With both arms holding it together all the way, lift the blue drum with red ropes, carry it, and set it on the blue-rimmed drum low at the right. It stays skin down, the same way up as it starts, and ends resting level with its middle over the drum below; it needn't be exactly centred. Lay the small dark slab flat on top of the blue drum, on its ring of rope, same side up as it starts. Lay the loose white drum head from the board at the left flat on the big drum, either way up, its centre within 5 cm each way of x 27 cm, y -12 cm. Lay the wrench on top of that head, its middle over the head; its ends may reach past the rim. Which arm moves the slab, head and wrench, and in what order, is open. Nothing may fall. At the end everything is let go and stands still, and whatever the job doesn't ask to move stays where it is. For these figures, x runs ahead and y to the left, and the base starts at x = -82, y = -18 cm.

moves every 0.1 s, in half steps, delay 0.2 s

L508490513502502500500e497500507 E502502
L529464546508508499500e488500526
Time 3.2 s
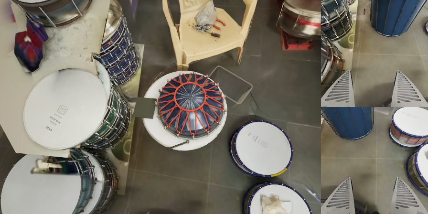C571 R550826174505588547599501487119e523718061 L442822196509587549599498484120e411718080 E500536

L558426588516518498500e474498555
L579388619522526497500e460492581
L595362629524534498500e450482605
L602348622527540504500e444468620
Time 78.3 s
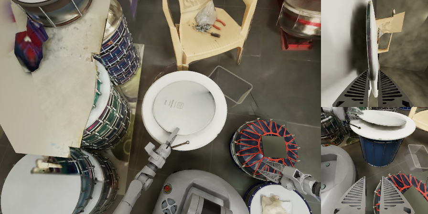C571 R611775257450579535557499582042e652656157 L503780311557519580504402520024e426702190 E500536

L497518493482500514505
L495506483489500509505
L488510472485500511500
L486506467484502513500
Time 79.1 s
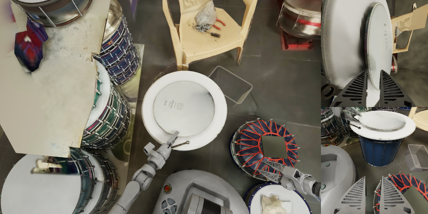C571 R611775257450579535557499582042e652656157 L501784304553547571521412543036e418693185 E500536

L487500469492500506500
L486502467492500506500
L487502475493498505500
L486476471494510507505
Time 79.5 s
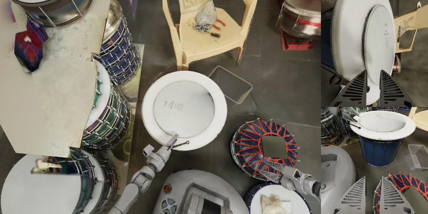C571 R611775257450579535557499582042e652656157 L500783299552552568524415546036e414689183 E500536

L481446467495522509505
L488446453493534509506
L494460446491538510500
L499484461521550534500
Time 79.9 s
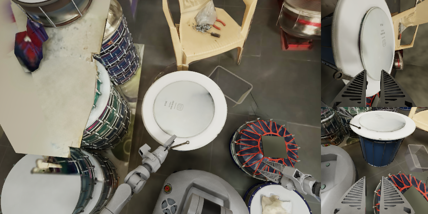C571 R611775257450579535557499582042e652656157 L497774296556555562531417545041e409682183 E500536

L501506476551562552500
L502508484559564557500
L499508487561562556500
L499504494563562556500
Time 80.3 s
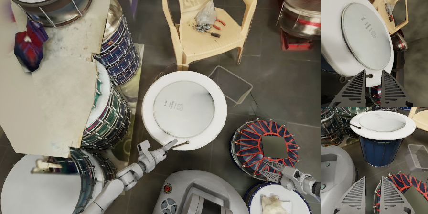C571 R611775257450579535557499582042e652656157 L498770291561559552569428501043e404668191 E500536

L499504494563562556500
L502502495563562556500
L500502496563562556500
L498502496536536533500
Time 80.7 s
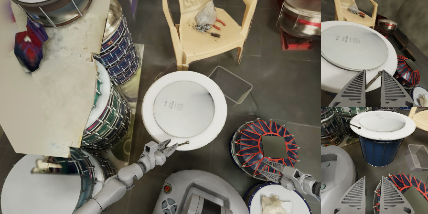C571 R611775257450579535557499582042e652656157 L499770290561560552578467447043e403662197 E500536

L499502494508510508500
hold
hold
hold
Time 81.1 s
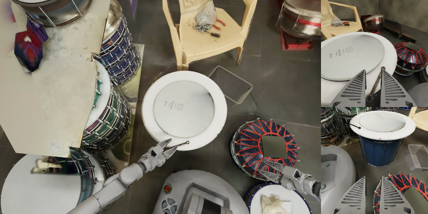C571 R611775257450579535557499582042e652656157 L499770289561560551568494427043e403659202 E500536

hold
hold
hold
L504502500501504502500e502504504
L520510500501514502500e507510517
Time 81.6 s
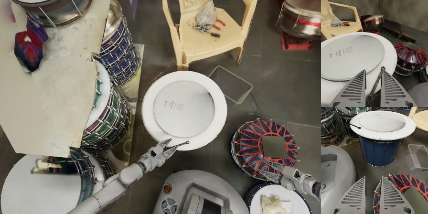C571 R611775257450579535557499582042e652656157 L499770288561560552568494427043e403659203 E500536

L533522497499526503500e513516531
L534526503498534505500e519518544
L524524509497536508500e522514551
L510520518498536510500e523508553
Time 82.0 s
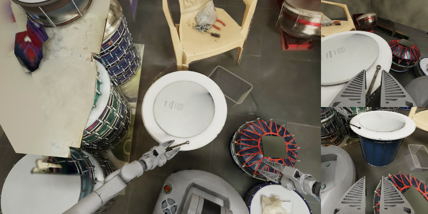C571 R611775257450579535557499582042e652656157 L504774286567562542557494418043e405661207 E500536

L495516519497532512500e521504550
L484508524498524512500e517498540
L487502521499514507500e511498526
L493500514e505498511
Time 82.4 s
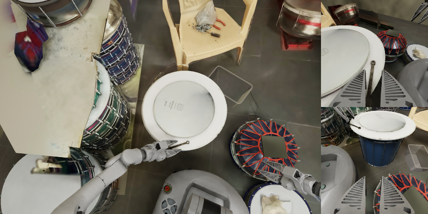C571 R611775257450579535557499582042e652656157 L504780286570568521534494406043e409663216 E500536

L498500505
hold
hold
hold
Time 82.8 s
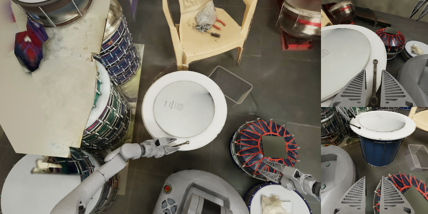C571 R611775257450579535557499582042e652656157 L504780288570569519532495405043e410663219 E500536

L506512499500502500490
L511522500500502500490
L515518511502502499495
L518518512e510542493
L516518513501502497500e510544493
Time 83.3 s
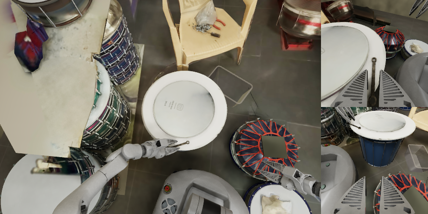C571 R611775257450579535557499582042e652656157 L504784287569570518530494405032e411666219 E500536

L517518510499502498500
L508512508502502499494
L499506507502500499494
L497504499499500498471
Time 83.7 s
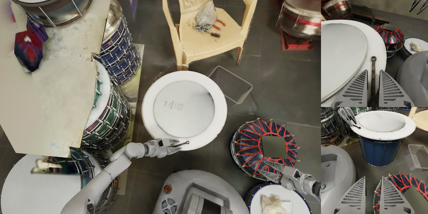C571 R611775257450579535557499582042e652656157 L507788288570570517528494404031e413672219 E500536

L502500499501500497474
L503498501502500499488
L502498499500500500488
L502498499500500500488
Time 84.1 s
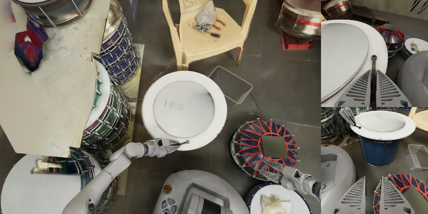C571 R611775257450579535557499582042e652656157 L506789288570569517528495404013e413673219 E500536

L500488500
L499476498
L503440523
L507412543
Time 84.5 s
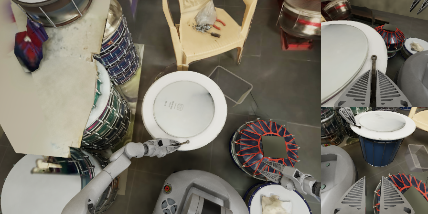C571 R611775257450579535557499582042e652656157 L506787288570569517528495404013e413671219 E500536

L506442530
L502486504e498500496
L500500496e499510492
hold
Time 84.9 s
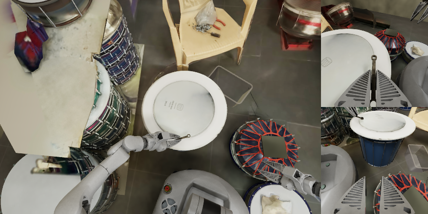C571 R611775257450579535557499582042e652656156 L507776294570569517528496404013e412665221 E500536

hold
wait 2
L497502519500496500490e502512499
L492510562503484501490e510538498
L493518612503472503490e524568501
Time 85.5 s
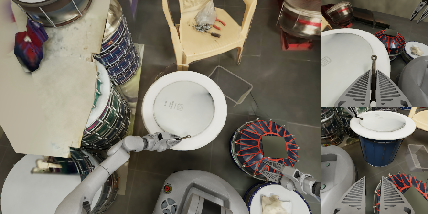C571 R611775257450579535557499582042e652656156 L507776294570569517529495404013e412667220 E500536

L508518636502464499490e544588512
L533510634500464496490e558588523
L550502607498472494490e563572530
L547494569498484494490e548546525
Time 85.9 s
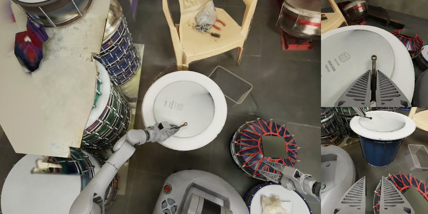C571 R611775257450579535557499582042e652656156 L506782318563571532549496413013e418680222 E500536

L528490534500494496490e523520514
L509494511
hold
hold
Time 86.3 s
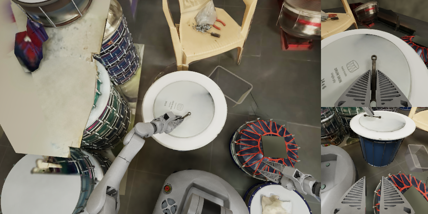C571 R611775257450579535557499582042e652656156 L512781327562570536555494417013e425688225 E500536

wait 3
L505512502
L508522503
L511522506
L504512505
L497506499
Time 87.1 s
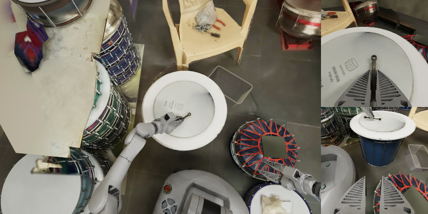C571 R611775257450579535557499582042e652656156 L513786327562570536555494417013e426689226 E500536

L497502499502500499518
L497502499500500500518
L498498501500500500515
hold
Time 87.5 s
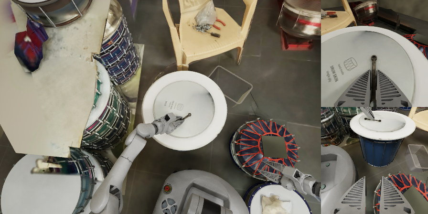C571 R611775257450579535557499582042e652656156 L513787327562570536555494417027e427690226 E500536

hold
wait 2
L495474498500500500505
L489450496500500500505
L468430477499500498505
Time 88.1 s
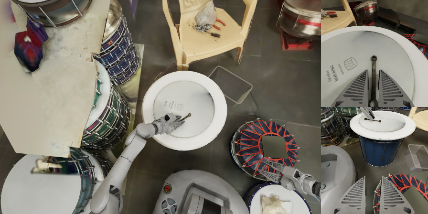C571 R611775257450579535557499582042e652656156 L513784327562570536555495417031e425688224 E500536

L446418460
L436420447
L438424442495502504500
L464466457495502504500
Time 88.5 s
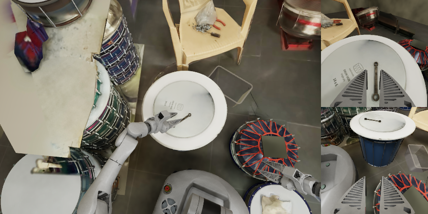C571 R611775257450579535557499582042e652656156 L505767325563568538556495417035e418682220 E500536

L492508471494502502500
L501508487
L503502492
L502502495
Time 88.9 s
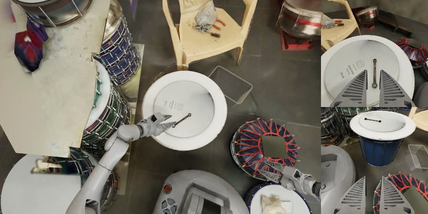C571 R611775257450579535557499582042e652656157 L499760319562570537555495417036e412675214 E500536

L503500497
hold
hold
hold
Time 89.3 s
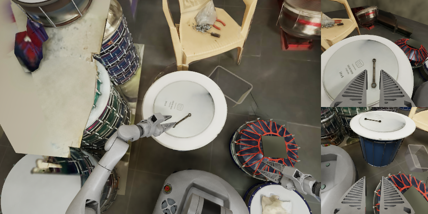C571 R611775257450579535557499582042e652656157 L499760319562570536555494417036e412675214 E500536

hold
hold
hold
hold
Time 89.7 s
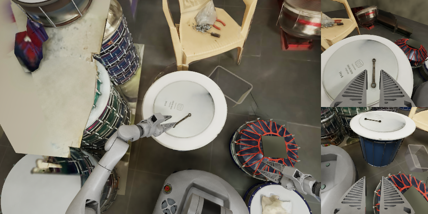C571 R611775257450579535557499582042e652656157 L499760319562570536555494417036e412675214 E500536

hold
hold
hold
hold
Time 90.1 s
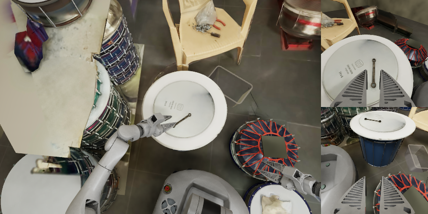C571 R611775257450579535557499582042e652656157 L499760319562570536555494417036e412675214 E500536

hold
hold
hold
hold
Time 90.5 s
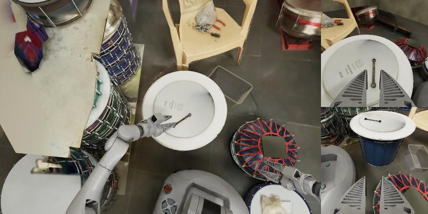C571 R611775257450579535557499582042e652656157 L499760319562570536555494417036e412675214 E500536

done
